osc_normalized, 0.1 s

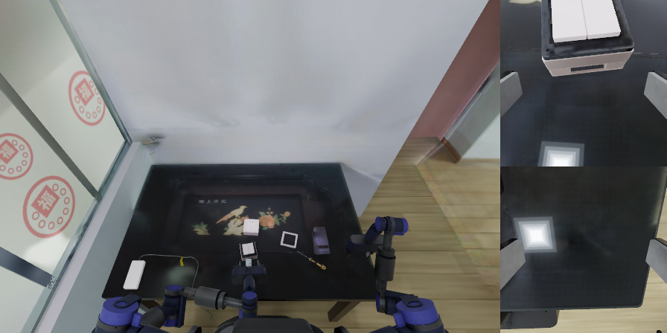R 415 -476 114, 1 -1 -100, -3 -100 1, 90. L 393 68 58, 70 4 -71, 5 -100 0, 90. Camera -83 25 1316, 67 3 -74, 1 -100 -3

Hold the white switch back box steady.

[0.000, 0.000, 0.000, 0.000, 0.000, 0.000, -0.99, 0.008, 0.000, -0.019, -0.002, -0.016, -0.001, -0.99]
